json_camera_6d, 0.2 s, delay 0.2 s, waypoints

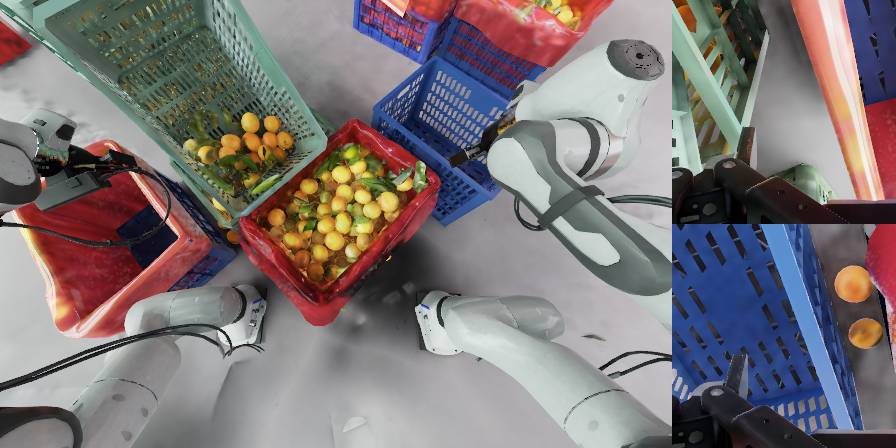R 364 -184 606, -2 6 100, -92 40 -4, 88. L -589 -130 606, -2 6 100, -91 41 -4, 87. Camera 915, -2 -29 -96
{"right": {"position": [0.364, -0.184, 0.606], "rotation": [0.403, 0.914, -0.050, -0.915, 0.401, -0.041], "gripper": 0.088}, "left": {"position": [-0.589, -0.130, 0.606], "rotation": [0.407, 0.912, -0.042, -0.913, 0.405, -0.043], "gripper": 0.087}}

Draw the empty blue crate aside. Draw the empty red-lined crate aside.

{"right": {"position": [0.337, -0.206, 0.614], "rotation": [0.498, 0.860, -0.112, -0.867, 0.492, -0.076], "gripper": 0.088}, "left": {"position": [-0.591, -0.131, 0.609], "rotation": [0.502, 0.858, -0.104, -0.864, 0.496, -0.080], "gripper": 0.087}}
